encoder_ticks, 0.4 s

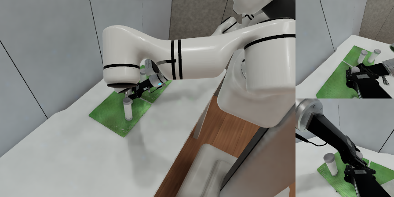R joints 43 121 35 55 -22 -23 -103, 457 64 67, 67 47 -58, 57 -82 0, 32. L joints -64 -79 177 70 -24 9 -66, 458 59 131, 40 -57 -72, -81 -58 1, 48. Camera 22 571 747, 37 -57 -73, -84 -54 0
2536,3420,2443,2674,1793,1781,875,32,1324,1149,4060,2839,1770,2150,1293,48

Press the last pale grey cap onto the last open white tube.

2552,3409,2416,2674,1802,1762,906,53,1320,1168,4058,2863,1768,2142,1292,49
